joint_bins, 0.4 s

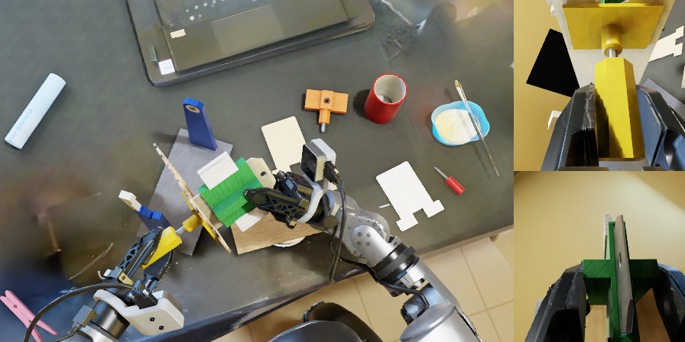R joints -14 -17 7 -6 79 13 49, 287 -56 255, 45 63 63, 82 -1 -57, 44. L joints -13 74 -6 -28 -16 -12 -27, 277 74 234, 50 -84 -20, -57 -15 -81, 26. Camera 96 35 979, 26 -15 -95, -49 -87 0

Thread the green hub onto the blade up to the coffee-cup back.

127 134 132 130 122 123 129 0 128 128 128 127 128 130 128 0
